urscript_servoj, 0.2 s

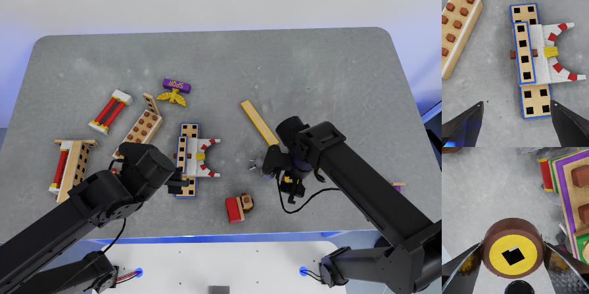R joints 26 86 68 -72 1 -46, 233 -203 109, -2 -1 -100, 94 -33 -1, 51. L joints -46 68 65 -59 -21 -36, 232 142 191, 54 -8 -84, -12 -99 1, 61. Camera 5 -8 847, 41 0 -91, -1 -100 0
servoj([0.4504, 1.4923, 1.1951, -1.2618, 0.0229, -0.7947]) # right
rq_move(107) # right
servoj([-0.8038, 1.1851, 1.1260, -1.0298, -0.3685, -0.6288]) # left
rq_move(79) # left

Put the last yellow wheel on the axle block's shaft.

servoj([0.5413, 1.5167, 1.2401, -1.2850, 0.0245, -0.6664]) # right
rq_move(228) # right
servoj([-0.7779, 1.1333, 1.0801, -1.0373, -0.3422, -0.6064]) # left
rq_move(77) # left
